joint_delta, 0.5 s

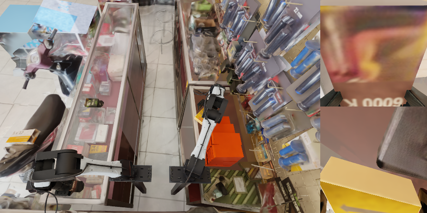R joints -22 168 134 -66 -4 21, 444 -314 23, -13 13 -98, -69 -73 0, 97. L joints 100 127 67 -35 0 11, -58 473 78, 2 -9 -100, 100 -1 2, 52. Camera -154 13 1119, 51 0 -86, 2 -100 2

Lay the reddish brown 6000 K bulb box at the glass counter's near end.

R500506498499504490501 L500500483502504512485
